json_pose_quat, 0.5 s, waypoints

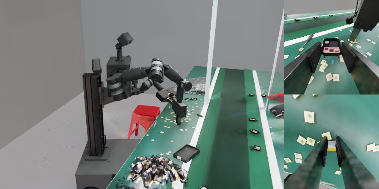R 497 -288 14, 0 1 -100, 24 -97 -1, 15. L 501 -117 82, 57 -71 -42, -78 -62 0, 37. Base. Head -21 47. Camera 224 -1918 824, 1 94 -34, 100 -1 0
{"right": {"position": [0.497, -0.288, 0.014], "rotation": [0.006, -0.993, -0.121, 0.001], "gripper": 0.015}, "left": {"position": [0.501, -0.117, 0.082], "rotation": [0.233, 0.760, -0.366, 0.484], "gripper": 0.037}, "base": [0.000, 0.000, 0.000], "head": [-0.360, 0.818]}

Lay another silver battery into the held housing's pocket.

{"right": {"position": [0.499, -0.288, 0.044], "rotation": [0.002, -0.995, -0.095, 0.005], "gripper": 0.000}, "left": {"position": [0.501, -0.117, 0.083], "gripper": 0.026}, "base": [0.000, 0.000, -0.001], "head": [-0.358, 0.817]}
